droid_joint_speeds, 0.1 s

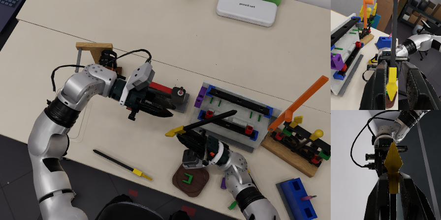R joints -59 -44 77 18 -71 26 -69, 290 -1 199, 5 88 47, -94 -12 32, 13. L joints -81 57 -38 23 -72 52 -67, 314 39 265, 0 -98 -22, -91 -9 40, 19. Camera 75 -34 922, 34 12 -93, 32 -95 0

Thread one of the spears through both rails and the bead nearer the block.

[0.69, -0.66, -0.36, -0.88, 0.99, -0.29, -0.19, 1.00, 0.21, -0.70, 0.26, 0.78, -0.59, 0.14, 0.45, 0.77]
